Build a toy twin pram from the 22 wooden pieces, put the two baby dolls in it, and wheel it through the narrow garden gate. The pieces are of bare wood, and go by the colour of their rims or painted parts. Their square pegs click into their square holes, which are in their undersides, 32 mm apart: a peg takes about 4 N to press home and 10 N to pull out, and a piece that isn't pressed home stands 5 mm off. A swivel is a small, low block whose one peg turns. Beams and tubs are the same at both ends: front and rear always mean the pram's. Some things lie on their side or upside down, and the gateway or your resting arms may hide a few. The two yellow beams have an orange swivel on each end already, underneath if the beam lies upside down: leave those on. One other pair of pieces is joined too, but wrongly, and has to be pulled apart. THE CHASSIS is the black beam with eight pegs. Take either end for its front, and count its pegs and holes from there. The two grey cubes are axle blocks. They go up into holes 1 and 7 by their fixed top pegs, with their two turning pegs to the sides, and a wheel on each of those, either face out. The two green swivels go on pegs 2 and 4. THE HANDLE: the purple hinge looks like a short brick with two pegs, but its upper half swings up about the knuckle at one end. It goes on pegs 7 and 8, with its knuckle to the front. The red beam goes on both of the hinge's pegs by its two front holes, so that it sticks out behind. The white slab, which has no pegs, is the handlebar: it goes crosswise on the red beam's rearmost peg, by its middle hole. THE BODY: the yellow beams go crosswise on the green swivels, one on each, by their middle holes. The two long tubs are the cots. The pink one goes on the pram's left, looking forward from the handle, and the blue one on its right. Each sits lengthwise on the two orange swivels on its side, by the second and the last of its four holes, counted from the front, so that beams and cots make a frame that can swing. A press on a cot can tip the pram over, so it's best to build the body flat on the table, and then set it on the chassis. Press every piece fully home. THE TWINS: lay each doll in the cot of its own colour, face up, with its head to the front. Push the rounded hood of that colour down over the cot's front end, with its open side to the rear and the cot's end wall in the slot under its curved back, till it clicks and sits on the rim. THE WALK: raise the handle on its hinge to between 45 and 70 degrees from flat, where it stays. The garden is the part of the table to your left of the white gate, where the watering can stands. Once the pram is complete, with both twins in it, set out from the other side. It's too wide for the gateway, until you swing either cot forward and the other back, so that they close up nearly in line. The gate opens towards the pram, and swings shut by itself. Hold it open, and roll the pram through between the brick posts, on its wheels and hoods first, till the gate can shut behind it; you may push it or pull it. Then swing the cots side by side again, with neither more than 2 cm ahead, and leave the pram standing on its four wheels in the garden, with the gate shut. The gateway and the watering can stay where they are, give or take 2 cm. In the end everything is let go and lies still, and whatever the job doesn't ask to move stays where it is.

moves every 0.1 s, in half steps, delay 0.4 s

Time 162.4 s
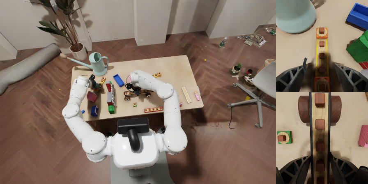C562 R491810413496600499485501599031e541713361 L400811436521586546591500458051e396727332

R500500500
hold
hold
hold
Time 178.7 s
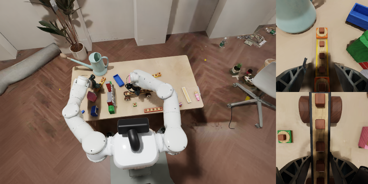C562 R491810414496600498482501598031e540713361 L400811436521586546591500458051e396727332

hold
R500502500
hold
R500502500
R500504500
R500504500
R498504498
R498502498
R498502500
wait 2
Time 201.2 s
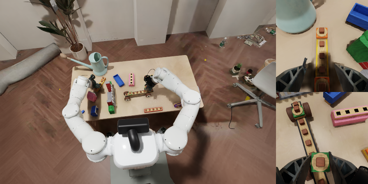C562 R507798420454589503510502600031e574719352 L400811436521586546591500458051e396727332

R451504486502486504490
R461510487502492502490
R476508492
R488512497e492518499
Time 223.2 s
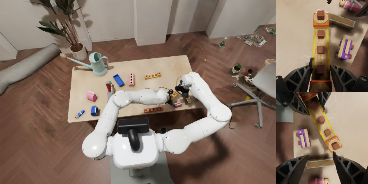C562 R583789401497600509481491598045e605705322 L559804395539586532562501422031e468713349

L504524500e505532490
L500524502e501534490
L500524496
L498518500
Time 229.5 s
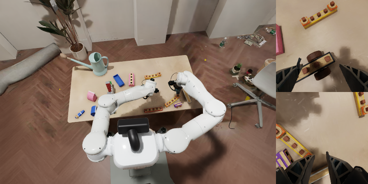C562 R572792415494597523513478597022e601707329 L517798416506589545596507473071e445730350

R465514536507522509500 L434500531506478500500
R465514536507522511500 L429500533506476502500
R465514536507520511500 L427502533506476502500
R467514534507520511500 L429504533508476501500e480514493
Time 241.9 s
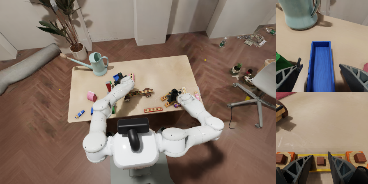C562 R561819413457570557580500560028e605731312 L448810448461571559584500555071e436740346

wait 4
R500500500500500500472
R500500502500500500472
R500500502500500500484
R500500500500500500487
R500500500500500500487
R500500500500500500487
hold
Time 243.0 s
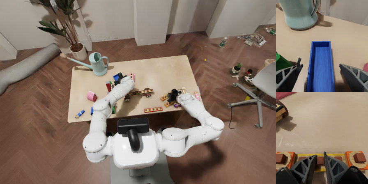C562 R561819413457570557580500560013e605731312 L448810448461571559584500555071e436740346

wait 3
R498500498
R496498496
R492498493
R491498491
R493500491
R494502494
R500502496
R500502498
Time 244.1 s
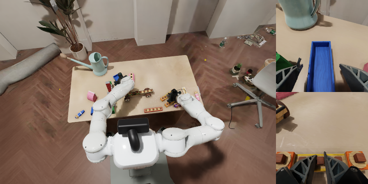C562 R560819412457570557580500560013e605731312 L448810448461571559584500555071e436740346

hold
hold
hold
hold
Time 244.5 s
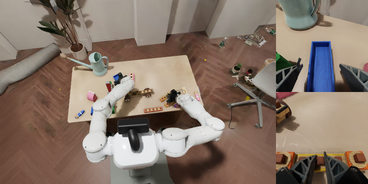C562 R559819412457570557580500560013e605730312 L448810448461571559584500555071e436740346

hold
hold
R500500500500500500514
R500500500500500500510
R500500500500500500507
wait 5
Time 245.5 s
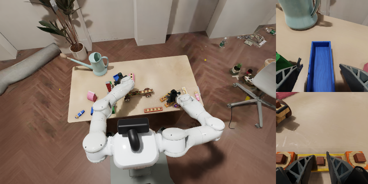C562 R559819412457570557580500560022e605730312 L448810448461571559584500555071e437740346

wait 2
L500512498
L500522496
L500526494
L502522496
L502518498
L502514498
L502514498
L502516498
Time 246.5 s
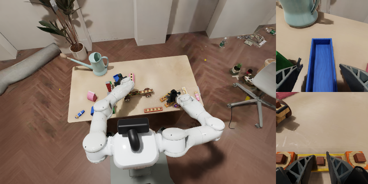C562 R559819412457570557580500560022e605730312 L448814448461571559583500555071e438741346

L502516498
L502508498500500500460
L502502498500500500460
L504502498500500500460
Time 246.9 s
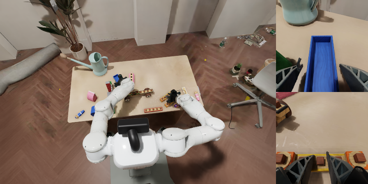C562 R559819412457570557580500560022e605730312 L448816448461571559583500555071e439741345

L502502498500500500460
L502502498500500500460
L502502498500500500460
hold
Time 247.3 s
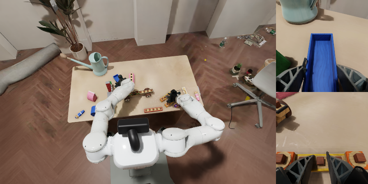C562 R559819412457570557580500560022e605730312 L448818448461571559583500555052e440742345

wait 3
L502476500496510502490
L502452498492520503490
L504436496492530503490
L511436489492536505490
L518442479492538505490
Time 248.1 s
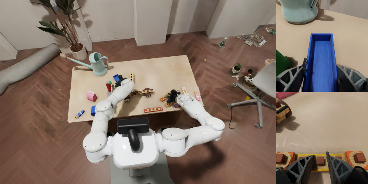C562 R559819412457570557580500560022e605730312 L449817447462571559585501553052e437741345

L520444477494540506490
L522446474496540506490
L522446472496540506490e443484482
L522448472497540508490e449486480
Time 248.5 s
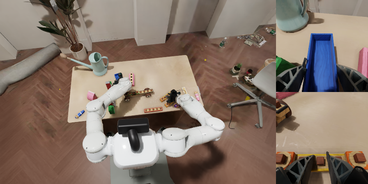C562 R559819412457570557580500560022e605730312 L451807444474575561595508531052e423737344

L520448473500538506490
L520448473502538506490
L520446473504538506490
R500468500500496498500 L520448471503538508490
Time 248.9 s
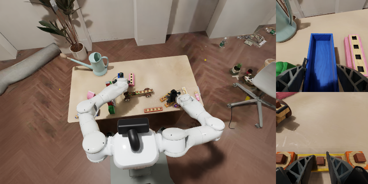C562 R559819412457570557580500560022e605730312 L455798437488577563599514502052e411733341

R500436500502492498500 L520448471505540508490
R490418501510484495500 L518450473508536507490
R482422497515476491500 L514454475508532507490
R478444494512480495500 L511464483506524506490
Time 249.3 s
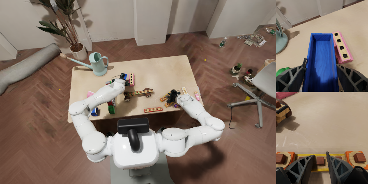C562 R559818411457571556579500561022e606729311 L460789431502577564595518475052e402728337

R476444496512482495500 L509464483506522506490
R465442491515478493500 L514462479508528507490
R466446494512480495500 L509466485508524505490
R466448494512480495540 L509466483510522505490
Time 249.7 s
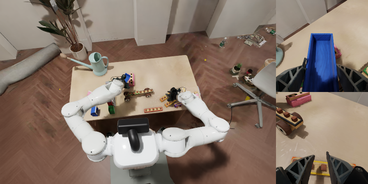C562 R557805410453569555571493570022e608724309 L464782426513575565587523456052e396723334

R465442491517478493540 L514462479512526507490e477460482
R466446494514480495535 L511464483510522505490e481460487
R469448492514480495516 L509464483512522505490
R463442491517478493506 L512462479514526507490
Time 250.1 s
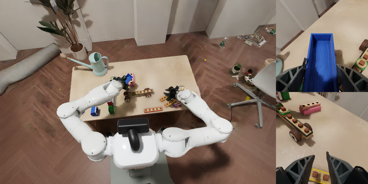C562 R550794408447566554559483579035e610719307 L467775421523572565575529441052e391717331

R467448492514482495500 L511466481512522505490
R467446492516482495500 L511466483512522505490
R463442489519478493500 L514462479516526505490
R467448492516482495500 L511466483514520505490
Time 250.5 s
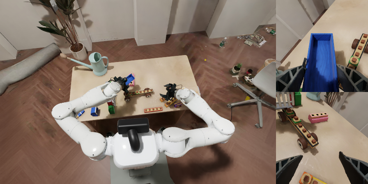C562 R543784406442563552546472585070e611717305 L470769416532568566562537431052e388712327

R468448494516484495500 L509468481514520505490
R463442489519480493500 L514460479518524505490
R467446492516482495500 L509466483516520505490
R467446492518482495500 L511466483516520505490
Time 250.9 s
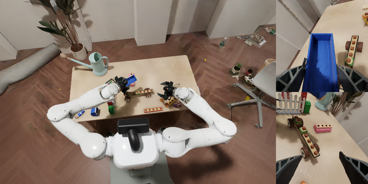C562 R536774405438559551533461586070e611714304 L473763412540564565549545425052e384708323

R463442489520480495500 L514462479518522505490
R467448492516484497500 L511466483516518505490
R469448492518484495500 L513466481518518505490
R463442489523480494500 L518462479522522506490
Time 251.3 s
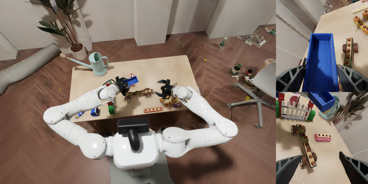C562 R530765403434556550522452585070e611713304 L476758408547559565536554424052e382706320

R465450489518484495500 L513468483518518503490
R464450493518484497500 L518480495518516505490
R457444491520482495500 L528486506522518506490
R462450493518486497500 L526492506518516505490
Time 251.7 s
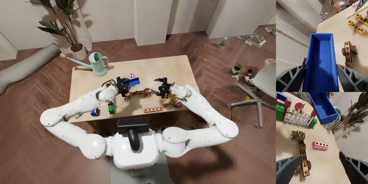C562 R522753400429552548508439579070e611712304 L479750403556552564521566428052e380704317

R458474503518486497500e490532523 L521504518512508503490
R455494513516488497500e486544533 L520510526506504500490
R455506511510490501500 L520512524504504500490e514516525
R467506508508492501500 L513506521e511514519
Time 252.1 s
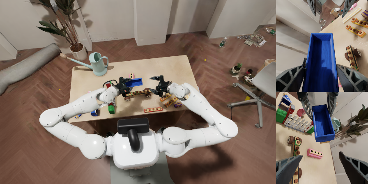C562 R516745399426548547500430572070e611713306 L484748403561547563511574434052e380704317

R475506510504496500500 L507500513
R481508511 L502494506
R485506509 L500492504
R487506509 L500492504
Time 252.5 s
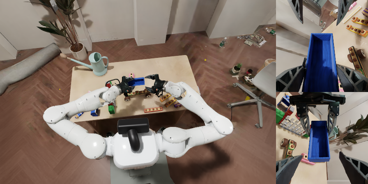C562 R508743401423545546493423564070e609719311 L488751406563545563508577436052e383705321

R487506509 L500492504
R487506507 L500492504
R489506507 L500494504
R494504506 L500496502
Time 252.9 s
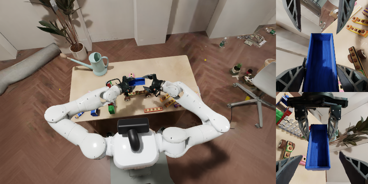C562 R504745403423544545492422563070e607722314 L488751407563545563508577436052e383706322

R498502504
hold
hold
hold
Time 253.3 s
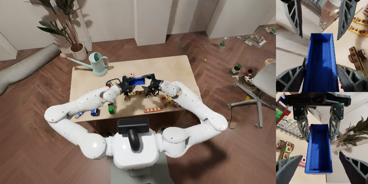C562 R502746404423544545492422563070e606724316 L488751407564545563508577437052e383706322

R487508507502502498500
R477514512502504498500
R473512508502504500500
R477508508
R481508507
R483506507
